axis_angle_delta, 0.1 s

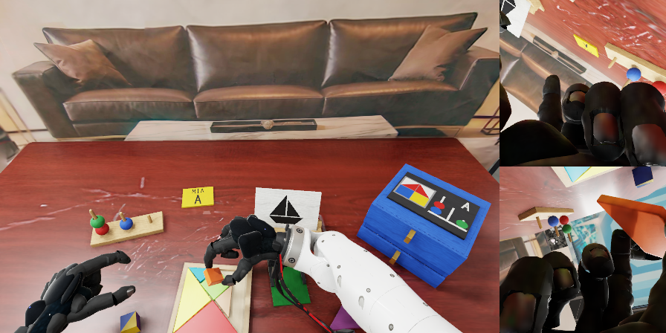R 419 59 89, -60 60 -53, -64 -76 -14, 32, tips -56 -134 167, -28 -171 163, -30 -151 102, -14 -149 95, -3 -130 70. L 388 217 128, 41 -87 -29, 90 43 -3, 49, tips -38 126 204, -19 177 195, -1 133 118, 2 131 100, 14 126 83. Camera 165 -9 616, 73 1 -68, 1 -100 0

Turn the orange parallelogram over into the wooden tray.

right position: -0.4 -0.8 -0.8; rotation: -0.48 -0.74 0.48 9.7; gripper: 1.1; thumb: 0.0 0.0 0.0; index: 0.0 0.0 0.0
left position: 0.0 -0.1 0.1; rotation: 0.80 -0.14 -0.59 0.5; gripper: 5.1; thumb: 0.0 0.0 0.0; index: 0.0 0.0 0.0; little: 0.0 0.0 0.0
